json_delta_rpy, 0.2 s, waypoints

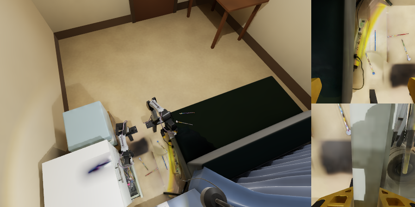R 257 -218 183, -1 3 -100, 0 -100 -3, 20. L 273 209 500, 46 2 -89, 0 -100 -2, 94. Camera 609 -64 1914, -43 17 -89, 36 93 0

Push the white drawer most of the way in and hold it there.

{"right": {"position": {"x": 1.0, "y": -22.8, "z": 0.0}, "rotation": {"roll": -0.3, "pitch": 0.2, "yaw": 0.1}, "grip": 0.00}, "left": {"position": {"x": 0.0, "y": 0.0, "z": 0.1}}}
